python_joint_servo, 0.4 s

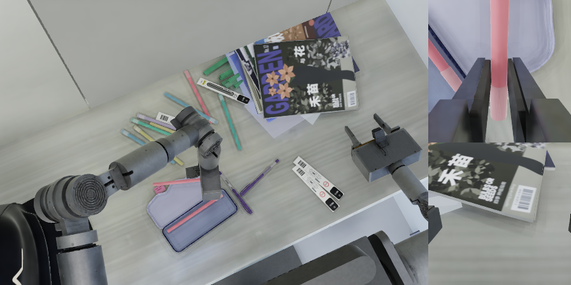R joints 60 -74 -77 -120 27 25 -7, 365 -417 77, 93 0 -38, 0 -100 1, 80. L joints -13 103 39 -71 62 -58 36, 402 24 61, 2 3 -100, 95 -30 1, 9. Camera 55 158 1535, 28 -12 -95, -40 -91 0
right.servo_j([1.044, -1.292, -1.337, -2.092, 0.467, 0.432, -0.128])
right.gripper.move(0.080)
left.servo_j([-0.219, 1.795, 0.686, -1.244, 1.086, -1.012, 0.626])
left.gripper.move(0.009)

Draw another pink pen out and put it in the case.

left.servo_j([-0.298, 1.859, 0.673, -1.485, 1.115, -0.930, -0.073])
left.gripper.move(0.004)
